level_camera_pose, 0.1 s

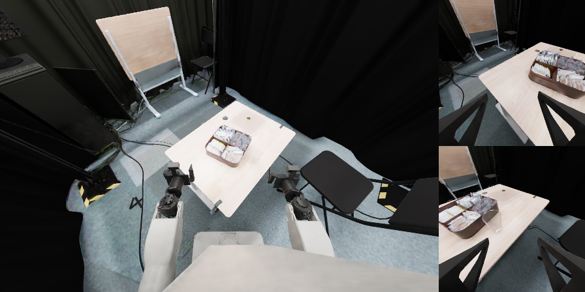R 302 620 279, 1 38 93, 100 2 -2, 89. L -192 600 288, -2 36 93, 100 -2 2, 89. Base. Camera 771, -1 82 57, 100 1 0
R575655320501538593600502498089 L452650322498536593600498502089 B500500500

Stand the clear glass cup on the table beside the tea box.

B509496512
